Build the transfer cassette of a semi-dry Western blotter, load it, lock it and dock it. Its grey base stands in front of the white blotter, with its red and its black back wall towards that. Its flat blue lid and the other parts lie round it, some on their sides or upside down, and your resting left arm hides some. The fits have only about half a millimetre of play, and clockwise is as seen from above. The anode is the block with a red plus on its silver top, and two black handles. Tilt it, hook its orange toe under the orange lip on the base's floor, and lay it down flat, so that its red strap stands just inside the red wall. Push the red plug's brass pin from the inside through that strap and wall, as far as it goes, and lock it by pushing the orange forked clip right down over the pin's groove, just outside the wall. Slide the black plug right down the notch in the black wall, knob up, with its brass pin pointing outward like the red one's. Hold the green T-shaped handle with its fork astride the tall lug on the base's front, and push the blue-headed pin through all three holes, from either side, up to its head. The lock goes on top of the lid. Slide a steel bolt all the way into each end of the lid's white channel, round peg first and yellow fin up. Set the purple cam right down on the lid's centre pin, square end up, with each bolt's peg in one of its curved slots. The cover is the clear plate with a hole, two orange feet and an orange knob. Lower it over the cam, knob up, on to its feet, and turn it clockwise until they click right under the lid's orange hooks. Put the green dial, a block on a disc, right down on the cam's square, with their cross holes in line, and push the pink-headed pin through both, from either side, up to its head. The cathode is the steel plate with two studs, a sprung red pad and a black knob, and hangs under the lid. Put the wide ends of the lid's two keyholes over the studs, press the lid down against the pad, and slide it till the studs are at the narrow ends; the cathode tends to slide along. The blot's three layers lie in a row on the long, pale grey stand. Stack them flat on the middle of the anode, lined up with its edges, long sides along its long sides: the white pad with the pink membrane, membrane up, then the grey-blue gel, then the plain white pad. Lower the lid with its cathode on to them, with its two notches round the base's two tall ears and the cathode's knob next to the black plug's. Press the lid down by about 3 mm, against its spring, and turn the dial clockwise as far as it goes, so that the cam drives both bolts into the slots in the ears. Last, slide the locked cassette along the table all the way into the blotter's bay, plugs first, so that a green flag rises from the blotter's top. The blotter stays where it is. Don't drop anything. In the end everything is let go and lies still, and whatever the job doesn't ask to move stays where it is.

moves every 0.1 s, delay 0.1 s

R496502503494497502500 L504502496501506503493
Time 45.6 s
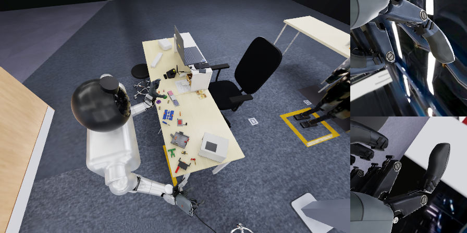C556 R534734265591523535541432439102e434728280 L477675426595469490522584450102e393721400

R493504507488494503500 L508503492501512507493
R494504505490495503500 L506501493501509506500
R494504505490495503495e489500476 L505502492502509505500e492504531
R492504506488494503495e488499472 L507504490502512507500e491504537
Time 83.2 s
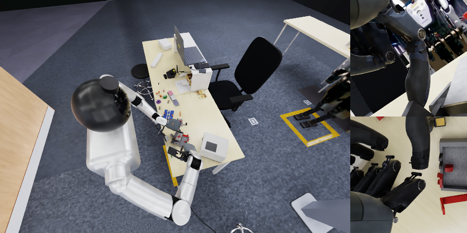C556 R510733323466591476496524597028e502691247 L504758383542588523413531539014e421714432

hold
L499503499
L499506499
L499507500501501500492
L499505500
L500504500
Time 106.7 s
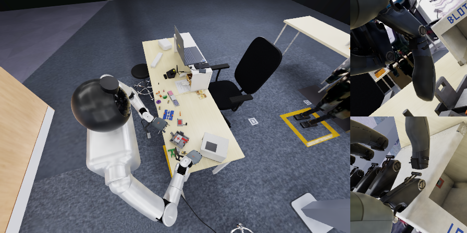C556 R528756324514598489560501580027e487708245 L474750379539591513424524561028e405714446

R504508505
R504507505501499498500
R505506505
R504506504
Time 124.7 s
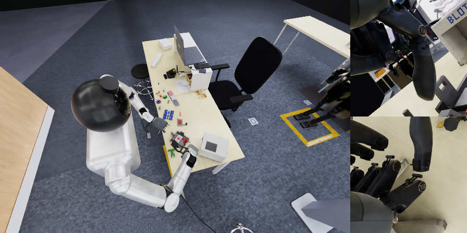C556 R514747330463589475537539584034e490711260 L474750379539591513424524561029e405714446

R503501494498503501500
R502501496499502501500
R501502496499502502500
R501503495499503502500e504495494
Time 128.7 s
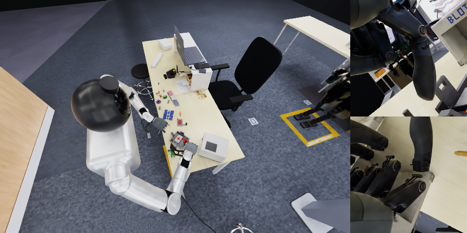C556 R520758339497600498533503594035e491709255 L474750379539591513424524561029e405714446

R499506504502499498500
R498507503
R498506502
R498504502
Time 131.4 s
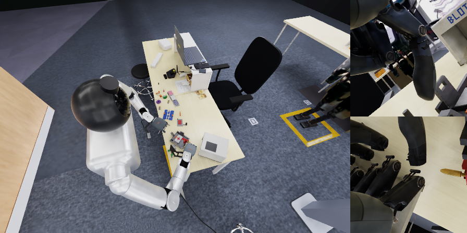C556 R520766341500600500531500595012e490711258 L474750379539591513424524561030e406714446

hold
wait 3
R500494500 L506498501498501503500
R499488500 L511496502496502506500
R501486499 L517494504496502506500
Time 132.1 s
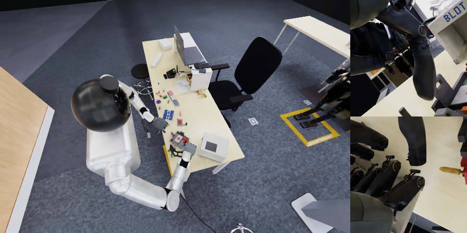C556 R519764341499600500532501595012e490711258 L475750379536593510424522561030e407713446

R502487499 L515495502497503506500
R498488499 L513495502498502505500
R494488499500502500493 L512495501497502505500
R492489499 L511496501497502505500
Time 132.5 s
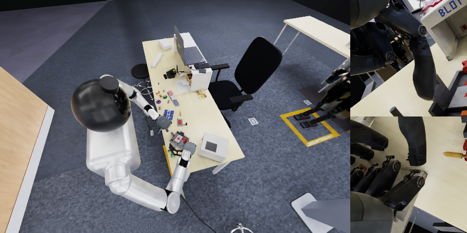C556 R518759341499600500532500595012e490710256 L479749380527596505425518563030e412712447

R491490499500502500493 L512496502498502504500
R492490499 L511496501498502504500
R492491499500502500493 L511496501498501504500
R493491502500504500493 L511495501497502505500
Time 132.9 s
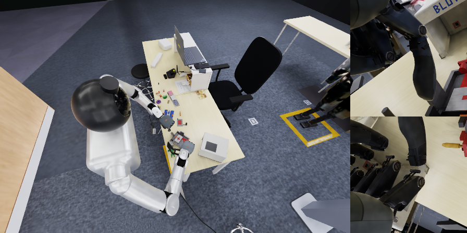C556 R514754341499600500535500594012e489710254 L483748381520598501425515565030e416710447

R493491505500505500493 L512495502496503506500
R492490507500505500493 L514495503497502506500
R491489508500505500493 L514495502497502506500
R493491507500504500493 L512495501497502504500
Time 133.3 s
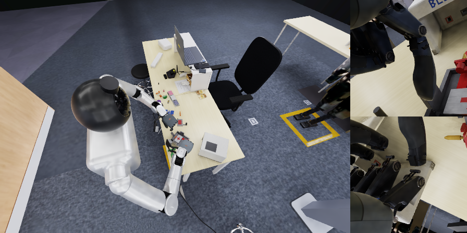C556 R512750343500600499542501591012e488712255 L487746382511599495426511567030e421708447

R497495510501504500493 L513495501497502505500
R501497513501506500493 L513495501497502506500
R503497515500507500493e492510519 L515493502497502506500
R503497516500507501493e490511520 L514494502496503507500
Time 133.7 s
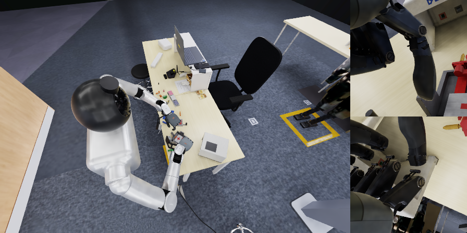C556 R512748346500600499550501587012e486714258 L492745382502600490428508569030e426706446

R499499512501504501493 L511495501497502504500
R502502509501502500493 L509496500498501503500
R508505507 L508497500498502504500
R510505507500502500493 L510496500498502503500
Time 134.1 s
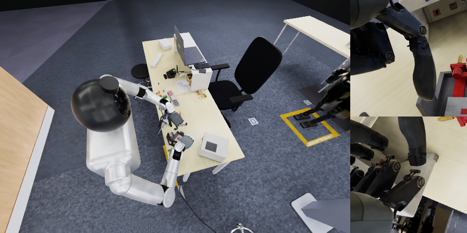C556 R513749351499600500555501584012e484716264 L495744383494599486430506571030e431703444

R509504507e497503512 L509496500498501503500
R508503507500502499493e495504511 L507496500498501503500
R504504507 L506496500498501503500
R505504506 L506497500498501503500
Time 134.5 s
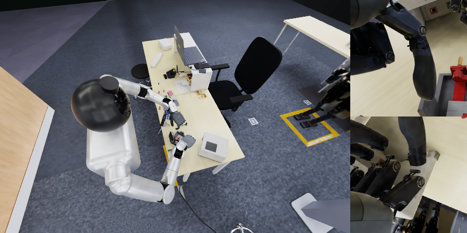C556 R516750353500600499557501582012e483717267 L498743384490598484431504572030e434701443

R506502505500501500493 L506497499
R506502504 L506497499499501502500
R504501503 L503497499
R502501502e496503504 L504497500499501501500
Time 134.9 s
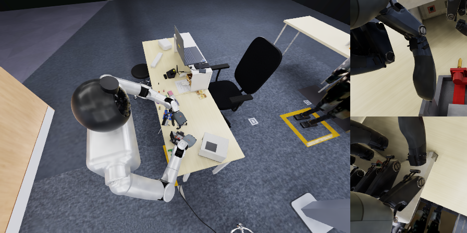C556 R518752354499600499558501582012e484717270 L500742384486597482431503573030e437700442

R501502502e495504504 L504498499499502502500
R499505502 L505498499499501503500
R501504501 L505497499498501502500
R501503501500501500493 L505498499498501502500
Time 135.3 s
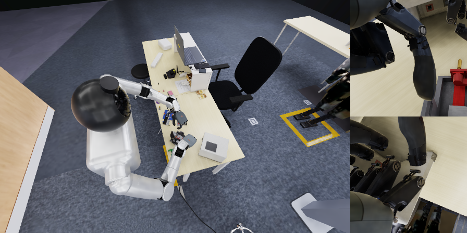C556 R519753355499600499558501582012e482718271 L502742384482597481432502574030e440698441

R501503501 L504498499
R501503501 L504497499499501501500e508491500
R501503501 L503498499499502502500e509490500
R500502501 L505498501
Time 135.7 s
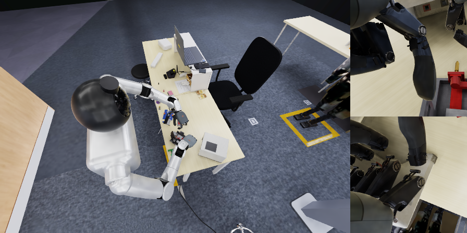C556 R519754355499600499559501581012e482718271 L503742384479595479433502574030e442696440

R500502501 L504498499499501501500
R501503501 L503498499499501502500
R501503501 L504498499
R501502501 L504498499499501501500
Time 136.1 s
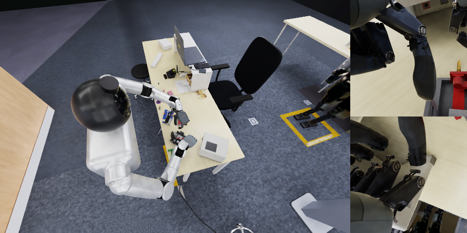C556 R519755355499600499559501581012e482718272 L504741385477595479434501575030e444694439

R501502501 L503498499498501502500
R501502501 L503498499e508491498
R500501501 L503498498e507492499
R500500501 L503499502
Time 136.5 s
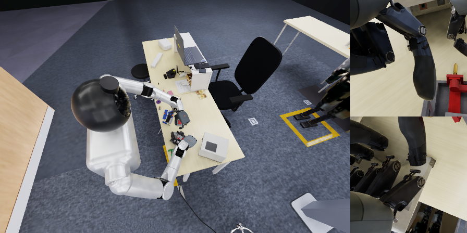C556 R519756355499600499559501581012e482718272 L505741384474594477434501576030e446692438

hold
hold
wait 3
R500502500504501499493
R500504500507501499493
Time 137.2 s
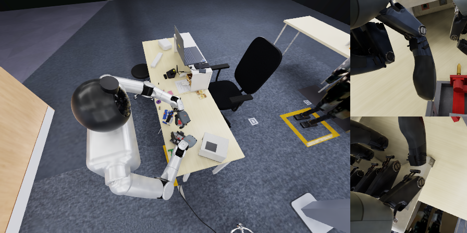C556 R520756356500600501559499581013e482718272 L506741385475594477434500575030e447691438

R499506496504500500493
R500504496
R501502497
R500501498
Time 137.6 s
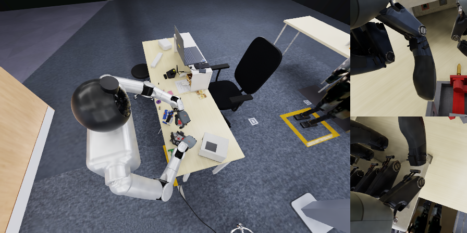C556 R519757356500600506559495581013e481719270 L506740385475594477434501575030e447691438

R500501498
R500501498
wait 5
R501500499500501501493
hold
hold
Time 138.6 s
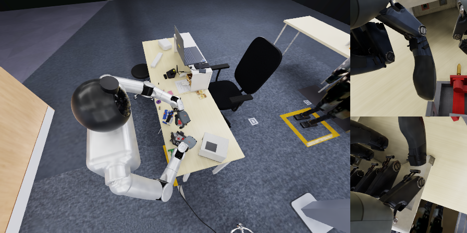C556 R520757355500600506559495580013e481719270 L506740385475594477434501575030e447691438

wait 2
R499502500
R499504500
R500505500
R500504501
R499503501
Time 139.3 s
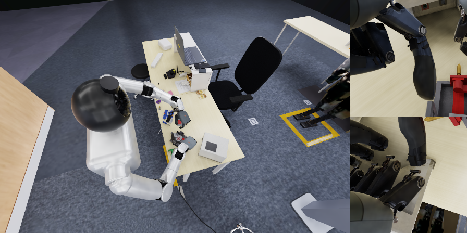C556 R520758355499600506560496580013e480719270 L506740385475594477434501575030e447691438

R499503502
R499504502
R499504501
R499504501
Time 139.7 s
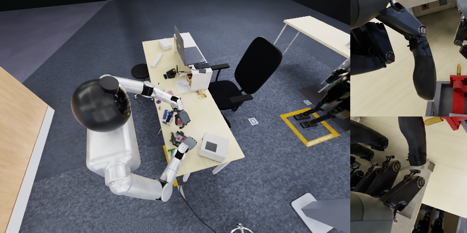C556 R520760355499600506560496580013e480719270 L506740385475594477434501575030e447691438

R499504501
R498504502
R499503502
R499504501
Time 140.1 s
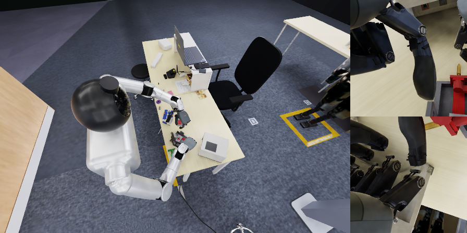C556 R520762355500600506560495580013e480719271 L506740385475594477434501576030e447691438

R498505501
R500500500
R500500500
hold
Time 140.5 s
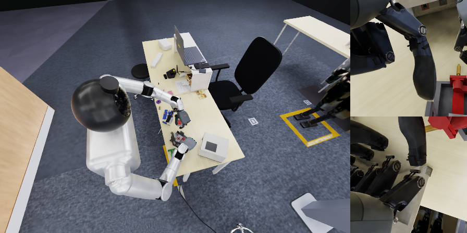C556 R520762355500600506560495580013e480719271 L506740385475594477434501576030e447691438

hold
hold
R501501500
R501503500
R500504501
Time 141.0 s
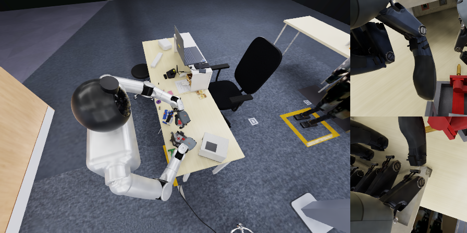C556 R520763355499600506560495580013e480719271 L506740385475594477434501576030e447691438

R500505500
R499504500
R500500500
R500500500500500500493
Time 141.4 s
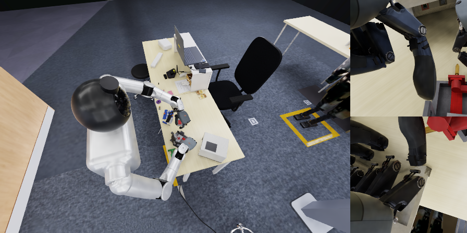C556 R520763355500600507560495580013e480719271 L506740385475594477434501576030e447691438

hold
hold
R502500502500497500493
R504500503500495500493
R504500503500495500493
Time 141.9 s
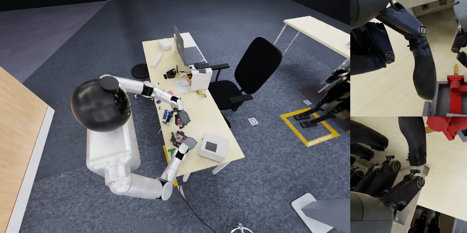C556 R521763356499600507557495582013e481719272 L506740385475594477434501576030e447691438

R503500504500495500493
R503500504500495500493
R503500504500495500493
R502500503500496500493
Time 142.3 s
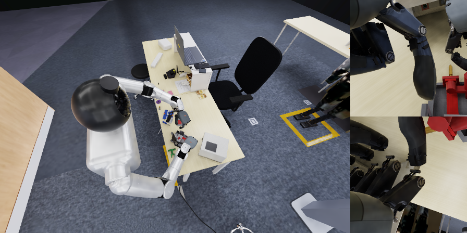C556 R522763357499600507551495586013e483717273 L506740385475594477434501576030e447691438

R502500504500497499493
R503500504500496499493
R503500504500495500493
R502500504500496500493
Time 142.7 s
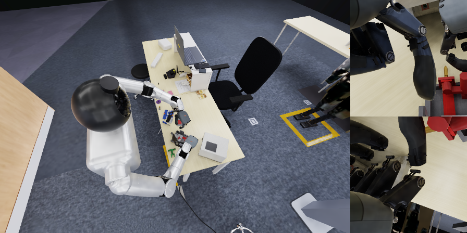C556 R523763358498600507546494588013e485716274 L506740385475594477434501576030e447691438

R502500504500496500493
R502500504500495500493
R502500504499495499493
R502500504499496499493
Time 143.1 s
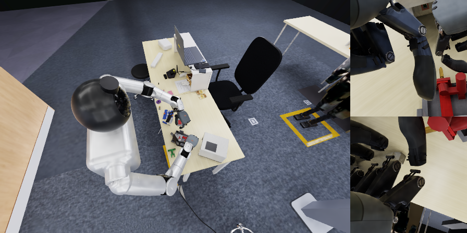C556 R524763360498600507541494591013e487714276 L506740385475594477434501576030e447691438

R501500503
hold
hold
hold
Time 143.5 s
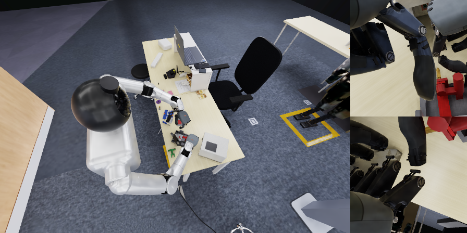C556 R525763360498600506539495592013e488713277 L506740385475594477434501576030e447691438

R500500500500500500528
R500500500500500500528
R500500500500500500515
R500500500501500500505
hold
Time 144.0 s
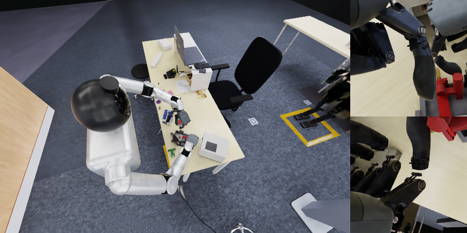C556 R525763361498600507538494592027e488713277 L506740385475594477434501576030e447691438

hold
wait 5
R500495500 L500503505500497502500
R500491500 L500505510499494503500
R500488500 L500507515499492503500
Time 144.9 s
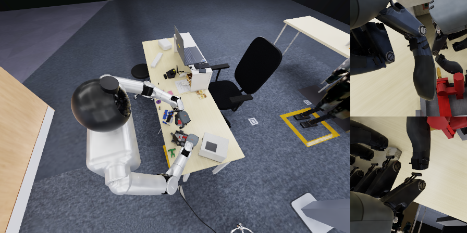C556 R524762361498600507538494592027e488713277 L506741385474594476433500574030e446691439

R501488500 L500508516500492503500
R502491500 L500505510500495503500
R497492498501500500505 L500505509499495502500
R492491496502499500505 L500506512499493502500
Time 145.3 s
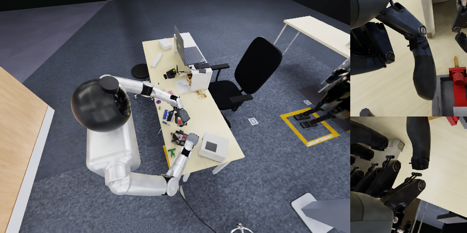C556 R524758361498600507538494592027e489713275 L506743390473593473426498568030e444693441

R490492494503499501500 L500507514500493503500
R490492493503499501500 L500506513500493503500
R491493493503499500500 L500506512500493503500
R490495493503500500506 L499506512499494503500
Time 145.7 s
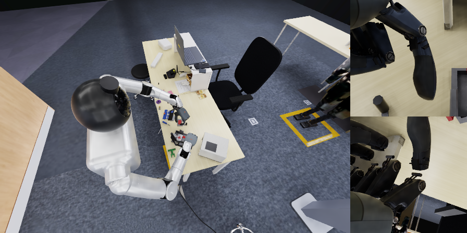C556 R520754359498599512537490593028e487714270 L507745395473591470420496560030e442694443

R489497493503500501505 L500505511499494502500
R488497493504499501500 L500506512500494502500
R488496492504499501500 L500506511500494502500
R487497492503499501500 L500506511500494503500
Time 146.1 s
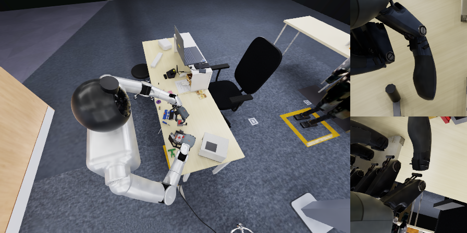C556 R516752356497598517536485592030e485716265 L507747399473590467416494554030e441695444

R489497493503499501500 L499506511500495503500
R489497494503499501506 L500505511499495502500
R488496493504499500506 L500506511499494502500
R487496493504499500505 L500506512500493502500
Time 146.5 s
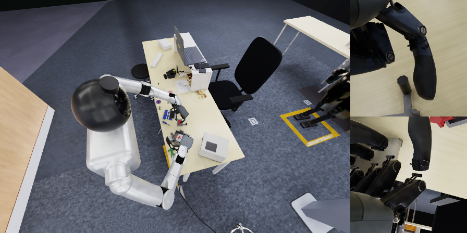C556 R511750354496597522534481592032e483717260 L507749402473589464412492548030e439696445

R488497492503499501500 L500506512500493503500
R488497493504499501500 L499506512499494503500
R489497494504499501500 L499505510500495502500
R488497493503499501500 L500505510500495502500
